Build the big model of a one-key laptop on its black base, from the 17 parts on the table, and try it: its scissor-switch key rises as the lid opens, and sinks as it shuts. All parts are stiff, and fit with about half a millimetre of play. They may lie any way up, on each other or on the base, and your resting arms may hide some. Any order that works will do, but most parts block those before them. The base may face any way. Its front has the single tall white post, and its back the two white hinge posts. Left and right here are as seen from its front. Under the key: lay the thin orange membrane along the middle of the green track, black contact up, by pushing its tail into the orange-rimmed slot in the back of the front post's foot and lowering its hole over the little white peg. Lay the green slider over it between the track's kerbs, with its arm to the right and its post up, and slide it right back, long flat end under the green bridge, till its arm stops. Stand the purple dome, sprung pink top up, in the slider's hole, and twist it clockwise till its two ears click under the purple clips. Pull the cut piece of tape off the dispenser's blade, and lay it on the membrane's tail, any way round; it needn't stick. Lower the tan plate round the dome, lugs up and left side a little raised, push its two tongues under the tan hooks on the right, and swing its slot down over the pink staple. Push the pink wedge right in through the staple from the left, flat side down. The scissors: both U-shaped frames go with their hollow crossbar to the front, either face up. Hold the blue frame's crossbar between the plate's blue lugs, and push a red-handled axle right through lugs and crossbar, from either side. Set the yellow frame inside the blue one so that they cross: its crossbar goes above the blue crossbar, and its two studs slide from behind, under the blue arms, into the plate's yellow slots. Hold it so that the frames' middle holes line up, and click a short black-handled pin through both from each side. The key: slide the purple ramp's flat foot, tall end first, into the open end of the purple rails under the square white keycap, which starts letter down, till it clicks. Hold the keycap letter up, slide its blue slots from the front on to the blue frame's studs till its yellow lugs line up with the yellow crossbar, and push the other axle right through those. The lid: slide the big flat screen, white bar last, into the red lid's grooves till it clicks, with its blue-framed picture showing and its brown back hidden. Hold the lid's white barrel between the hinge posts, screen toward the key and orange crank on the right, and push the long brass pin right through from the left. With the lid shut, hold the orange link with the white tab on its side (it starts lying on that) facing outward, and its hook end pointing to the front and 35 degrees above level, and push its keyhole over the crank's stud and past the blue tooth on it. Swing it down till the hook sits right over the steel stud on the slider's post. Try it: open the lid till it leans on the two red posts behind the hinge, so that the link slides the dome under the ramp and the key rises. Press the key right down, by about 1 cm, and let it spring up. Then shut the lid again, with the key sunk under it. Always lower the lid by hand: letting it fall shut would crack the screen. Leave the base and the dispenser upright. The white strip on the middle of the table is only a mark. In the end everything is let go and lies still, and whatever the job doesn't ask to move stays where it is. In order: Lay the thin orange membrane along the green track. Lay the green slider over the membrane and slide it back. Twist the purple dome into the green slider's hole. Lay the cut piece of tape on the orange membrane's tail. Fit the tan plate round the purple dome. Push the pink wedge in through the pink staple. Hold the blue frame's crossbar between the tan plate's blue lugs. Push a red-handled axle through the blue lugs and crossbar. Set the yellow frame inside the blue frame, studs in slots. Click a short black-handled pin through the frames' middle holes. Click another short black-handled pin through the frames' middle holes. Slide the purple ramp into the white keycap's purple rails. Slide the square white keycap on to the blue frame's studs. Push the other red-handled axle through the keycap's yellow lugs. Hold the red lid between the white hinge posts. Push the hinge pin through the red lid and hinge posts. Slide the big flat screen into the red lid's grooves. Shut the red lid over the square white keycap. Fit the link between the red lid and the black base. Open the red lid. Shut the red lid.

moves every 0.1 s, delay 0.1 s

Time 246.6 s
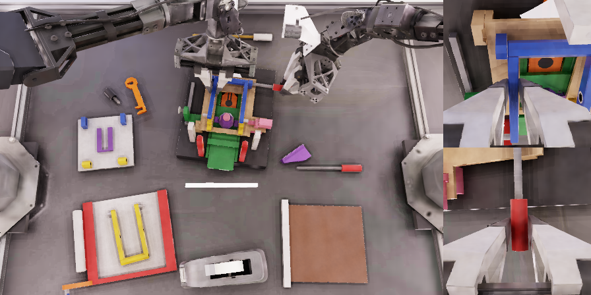C573 R540689337445581480516534593013 L503687336498596471599498486008

R500500500 L503500499
R502501500 L502500500
L502500499
R503500500
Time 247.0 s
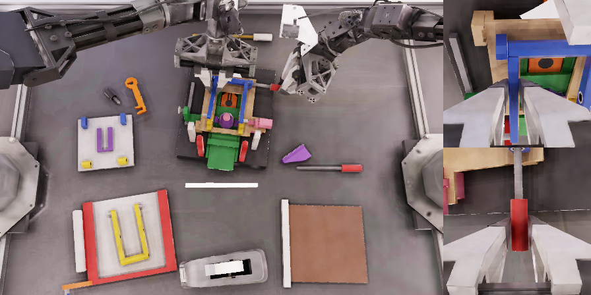C573 R540689337445581480516534593013 L503687336498596471599498486008

R500500500500499499490 L505498499500499498514
R499499500500498498490 L507498498500499498511
R498499501501497498490 L507497497501500498508
R496498502502497498490 L505498498
R493499501 L505498498
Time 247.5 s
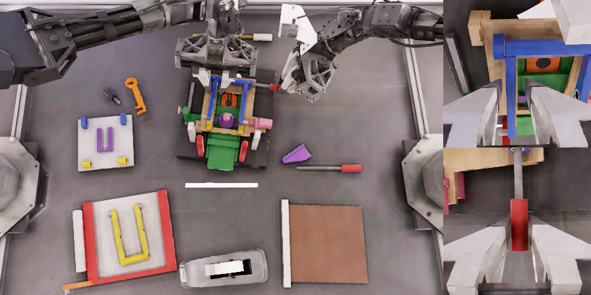C573 R539689337446582480515533593013 L504687336499596471599497486018

R491499501 L504498499
R489500502 L502499499
R489500502 L500500501500500500500
R489500502
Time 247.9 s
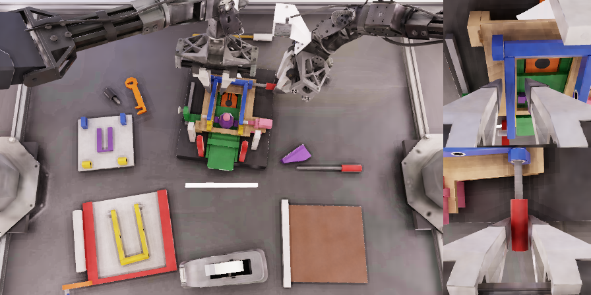C573 R536689338447582479515533593013 L504687336499596471599497486018

R489499502
R492500501
R493500501
R492499502
